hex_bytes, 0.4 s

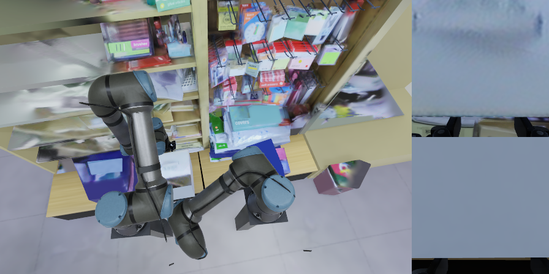R -241 1580 336, -15 27 95, 99 0 16, 87. L -278 1252 553, 3 99 -12, -98 1 -19, 60. Camera 1804, -2 88 47, 100 2 0

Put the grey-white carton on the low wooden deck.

78880277980980B7FF0137C580D77D80480880151D
